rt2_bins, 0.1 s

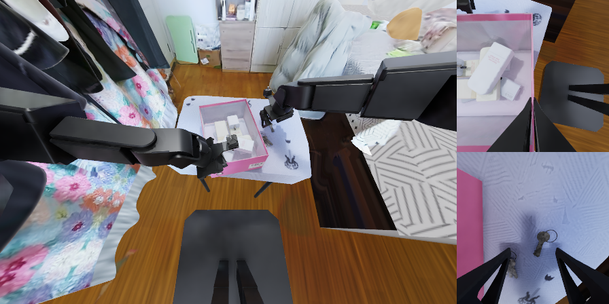R 615 -167 38, 13 5 -99, 40 -92 0, 74. L 386 37 95, 11 -55 -82, -98 -19 -1, 2. Base. Camera 220 24 472, 49 0 -87, 0 -100 0

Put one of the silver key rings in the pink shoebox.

0 129 127 128 127 128 126 170 129 131 128 127 127 129 255 128 128 128
